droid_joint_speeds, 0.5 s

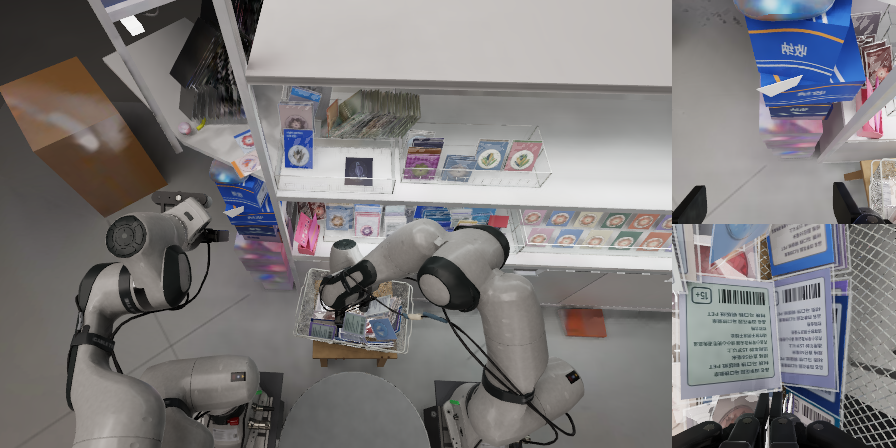R joints 27 43 21 -121 9 144 131, 255 55 77, -45 2 -90, -89 8 45, 6. L joints 8 -63 4 -163 -2 128 11, 350 405 535, 48 1 -88, -1 -100 -1, 89. Camera -84 42 1379, 49 3 -87, 5 -100 -1

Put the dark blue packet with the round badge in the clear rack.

[-0.01, 0.00, 0.00, 0.00, 0.00, 0.00, 0.00, 1.00, 0.00, 0.00, 0.00, 0.00, 0.00, 0.00, 0.00, 0.00]
